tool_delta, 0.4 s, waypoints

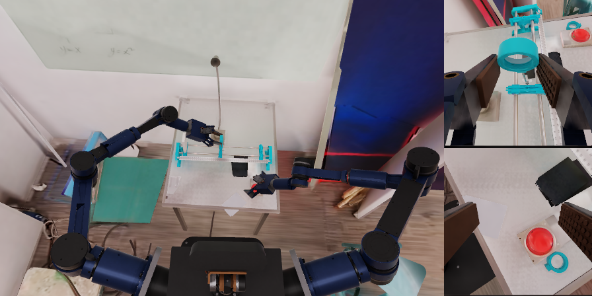R 147 1206 490, -47 82 32, 55 -1 83, 74. L -1 1128 696, 75 66 9, -4 18 -98, 39. Camera 1334, 1 87 50, 100 -1 0

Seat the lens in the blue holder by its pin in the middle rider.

R500500500500500500501 L491498507499498499494
